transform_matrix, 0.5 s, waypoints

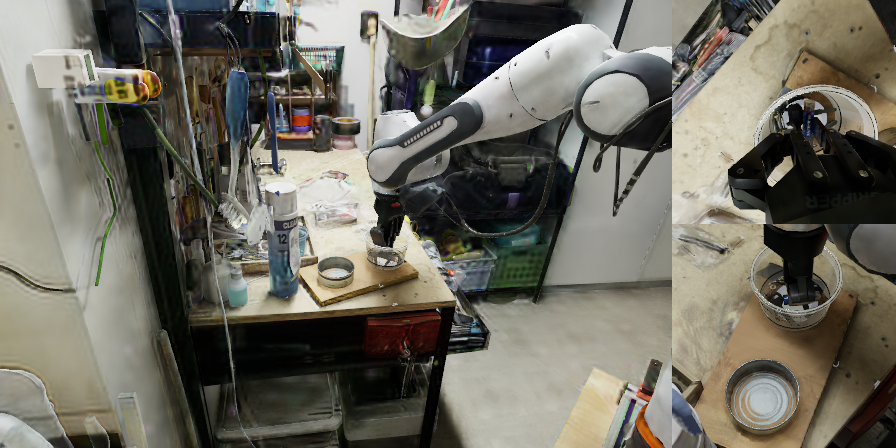R 618 -85 46, -1 0 -100, -17 98 0, 22. Camera 85 634 561, 63 -64 -44, -71 -71 1
matrix: -0.985 -0.174 -0.005 0.618 -0.174 0.985 0.004 -0.085 0.005 0.004 -1.000 0.046; gripper: 0.022

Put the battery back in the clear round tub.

matrix: -0.985 -0.174 -0.004 0.618 -0.174 0.985 0.003 -0.085 0.004 0.004 -1.000 0.111; gripper: 0.023
